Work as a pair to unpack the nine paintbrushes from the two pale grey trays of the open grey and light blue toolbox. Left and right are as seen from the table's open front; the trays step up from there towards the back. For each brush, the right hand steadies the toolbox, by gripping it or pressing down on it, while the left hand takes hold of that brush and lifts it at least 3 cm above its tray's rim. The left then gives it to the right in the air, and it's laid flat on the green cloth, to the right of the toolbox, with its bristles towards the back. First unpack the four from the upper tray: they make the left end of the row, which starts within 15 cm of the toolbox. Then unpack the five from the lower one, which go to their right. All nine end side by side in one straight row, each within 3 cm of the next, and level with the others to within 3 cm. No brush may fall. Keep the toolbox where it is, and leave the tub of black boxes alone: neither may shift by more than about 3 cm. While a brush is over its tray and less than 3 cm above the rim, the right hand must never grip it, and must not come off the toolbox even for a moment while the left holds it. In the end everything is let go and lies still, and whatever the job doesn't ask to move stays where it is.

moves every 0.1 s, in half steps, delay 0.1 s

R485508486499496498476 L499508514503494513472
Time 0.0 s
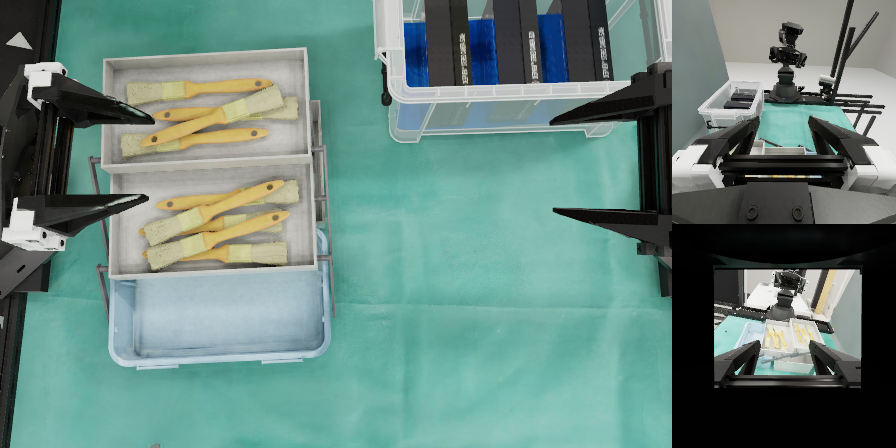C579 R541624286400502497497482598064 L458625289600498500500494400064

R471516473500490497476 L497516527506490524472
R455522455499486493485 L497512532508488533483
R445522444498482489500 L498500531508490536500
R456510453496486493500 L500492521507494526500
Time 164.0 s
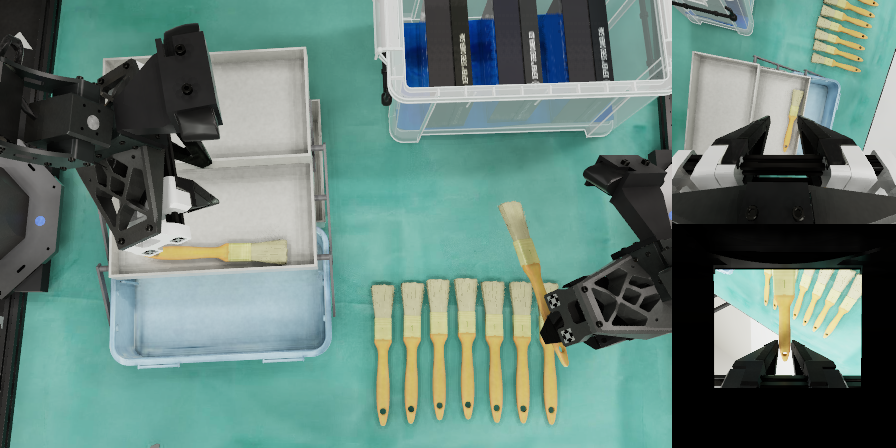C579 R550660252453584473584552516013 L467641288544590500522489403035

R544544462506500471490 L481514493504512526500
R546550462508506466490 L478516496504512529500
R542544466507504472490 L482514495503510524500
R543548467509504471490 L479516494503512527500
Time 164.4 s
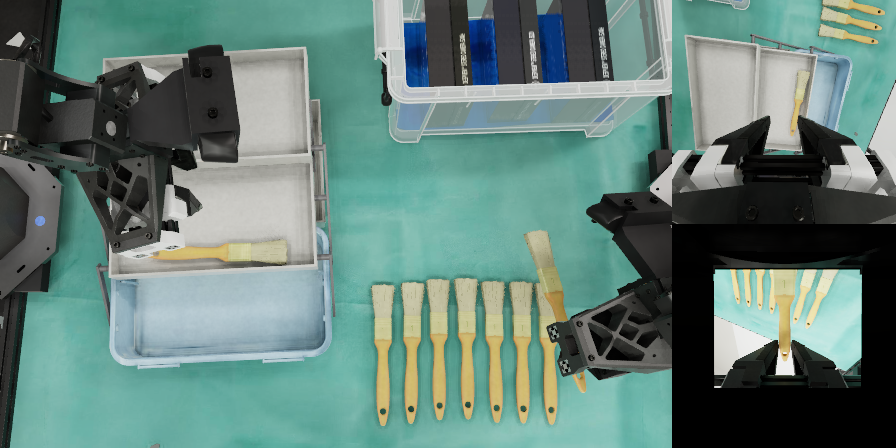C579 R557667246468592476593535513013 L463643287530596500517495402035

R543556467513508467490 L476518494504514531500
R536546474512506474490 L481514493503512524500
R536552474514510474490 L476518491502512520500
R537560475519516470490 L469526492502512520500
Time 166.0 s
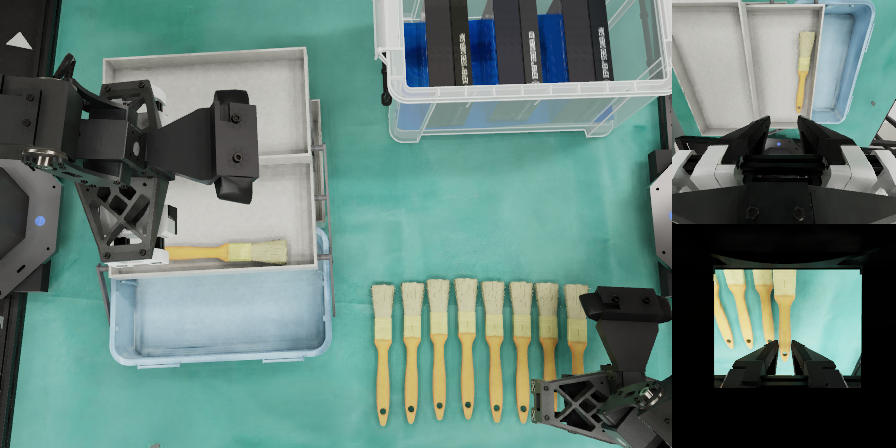C579 R567695234498600498600502496013 L456649286508600500507499400035

R518526511506498495490
R519522510506498495490
R519514510505498496490
R519508510
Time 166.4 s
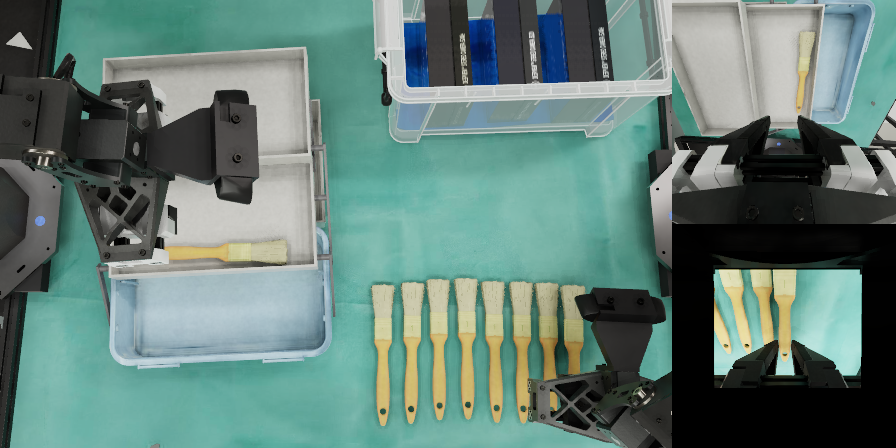C579 R567698234498600498600502496013 L456649286508600500507499400035

R519508510505498496490
R519506510505498496490
R519506510505498496490
R515504508
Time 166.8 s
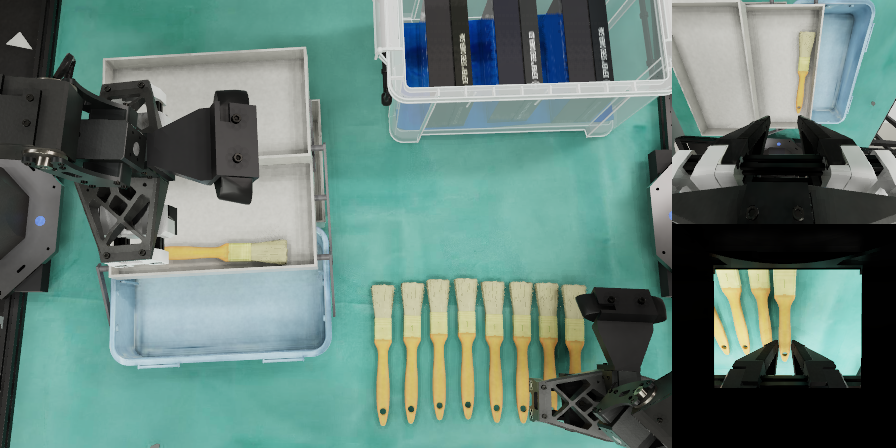C579 R568698235499600499600501497013 L456649286508600500507499400035

R507502505
R503500503
hold
hold
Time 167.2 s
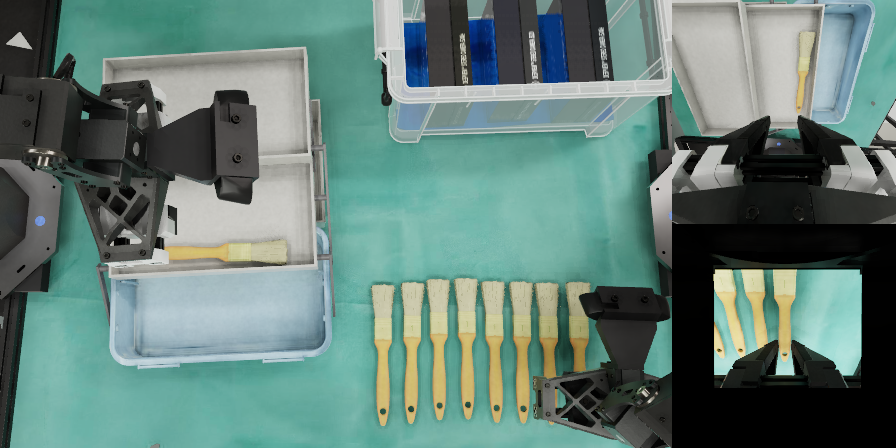C579 R569699236500600500600500497013 L456649286508600500507499400035

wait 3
R499500498500500500515
R499500498500500500515
R500500500500500500512
hold
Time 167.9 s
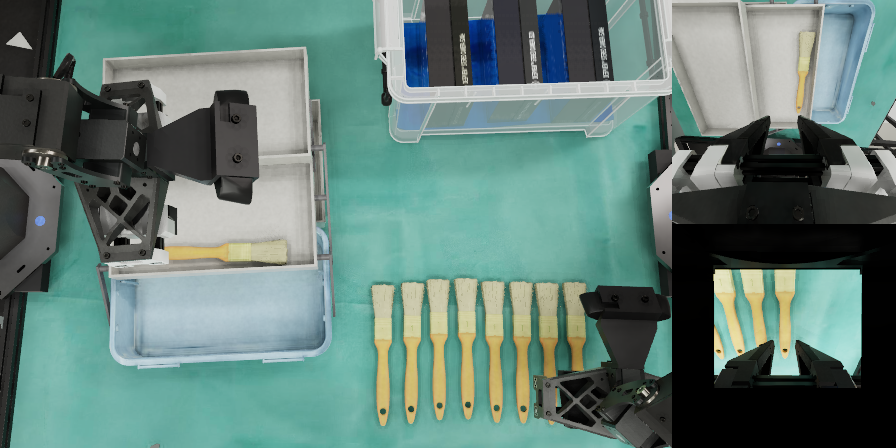C579 R569699236500600500600500497026 L456649286508600500507499400035

hold
hold
hold
R494482500 L500510497498502501486
R492464499 L502520496498502501486
